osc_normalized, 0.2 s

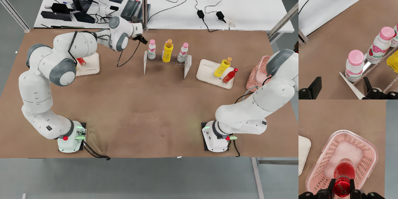R 442 -978 368, 7 -1 -100, -1 -100 1, 27. L 632 9 256, 42 -43 -80, -71 -71 1, 72. Camera -201 -21 1158, 36 -2 -93, 0 -100 2

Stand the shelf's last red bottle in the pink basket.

[0.005, -0.013, -0.306, 0.001, 0.004, 0.000, 0.99, 0.033, -0.174, -0.050, 0.002, 0.000, -0.005, -0.64]
